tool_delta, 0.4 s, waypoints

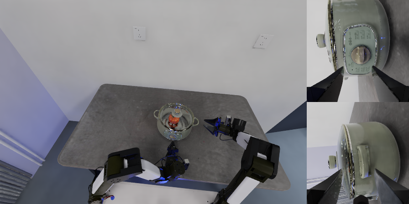R 356 714 489, -79 25 57, 19 97 -17, 44. L 132 751 355, 18 19 96, -5 98 -19, 39. Camera 855, 2 73 68, 100 -3 0

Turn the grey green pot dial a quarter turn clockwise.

R497473457500499500501 L498468459500499498501
